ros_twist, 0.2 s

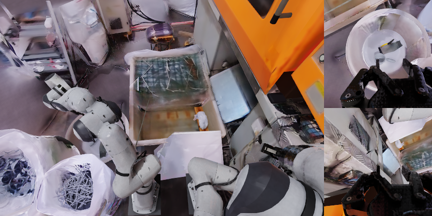R -11 -313 967, 43 -24 -87, 47 88 -1, 57. L 486 621 483, -9 -24 -97, -94 35 0, 59. Camera -187 46 1520, 55 1 -83, -1 -100 -3

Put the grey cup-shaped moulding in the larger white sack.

right_twist: {linear: {x: 0.023, y: 0.058, z: -0.009}, angular: {x: 0.04, y: 0.12, z: 0.19}}
right_gripper: {position: 0.057}
left_twist: {linear: {x: 0.000, y: 0.000, z: 0.000}, angular: {x: 0.00, y: 0.00, z: 0.00}}
left_gripper: {position: 0.059}
